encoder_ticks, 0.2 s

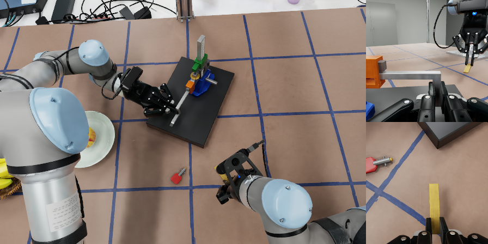R joints 105 -93 151 -170 -83 -16, 318 -115 55, 31 21 -93, 55 -84 0, 14. L joints -87 -147 -70 -143 32 179, 546 35 82, -49 -87 0, -87 49 -1, 10. Camera 171 -20 808, 41 4 -91, -2 -100 -5
3246,993,3771,112,1099,1861,14,1053,379,1255,422,2415,4083,10

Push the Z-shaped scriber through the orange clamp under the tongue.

3246,993,3771,112,1099,1861,0,1050,374,1265,417,2413,4082,0
